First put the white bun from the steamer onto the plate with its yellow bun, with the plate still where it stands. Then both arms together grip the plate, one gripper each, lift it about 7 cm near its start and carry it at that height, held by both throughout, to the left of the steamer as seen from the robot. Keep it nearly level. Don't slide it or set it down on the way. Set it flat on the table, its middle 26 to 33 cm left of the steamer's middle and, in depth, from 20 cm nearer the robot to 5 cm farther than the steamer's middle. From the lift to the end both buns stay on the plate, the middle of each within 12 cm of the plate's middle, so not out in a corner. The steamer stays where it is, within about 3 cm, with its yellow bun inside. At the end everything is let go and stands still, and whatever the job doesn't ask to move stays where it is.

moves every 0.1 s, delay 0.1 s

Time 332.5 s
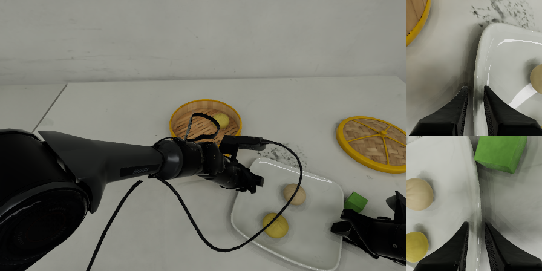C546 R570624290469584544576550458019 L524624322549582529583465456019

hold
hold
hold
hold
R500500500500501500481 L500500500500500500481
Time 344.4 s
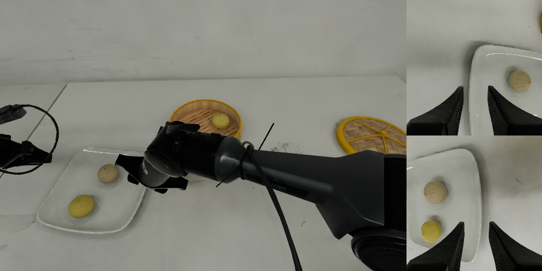C546 R464608314460586530588546486030 L400606330538582544592464487029

hold
hold
hold
hold
hold
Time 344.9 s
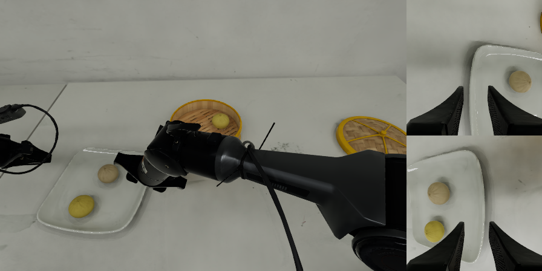C546 R463607314458586531587547486030 L400606330538582544593465487029

hold
hold
hold
hold
hold
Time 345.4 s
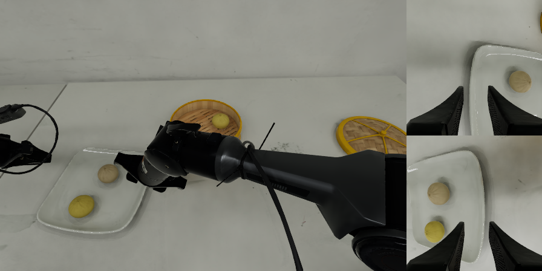C546 R463607314458586531587547486030 L400606330538582544593465487029

hold
hold
hold
hold
hold
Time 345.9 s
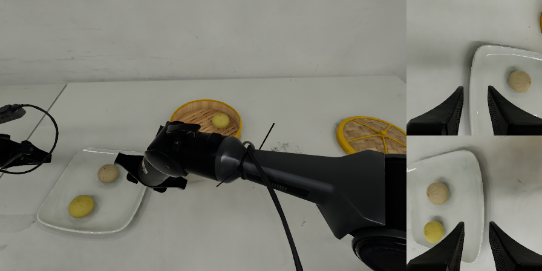C546 R463608314459586531587547486030 L400606330538582544593465487029

hold
hold
hold
hold
hold
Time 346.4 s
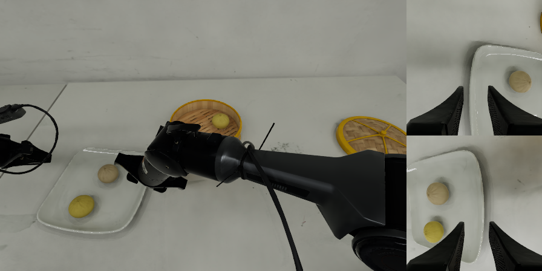C546 R463608314459586531587547486030 L400606330538582544593465487029

done
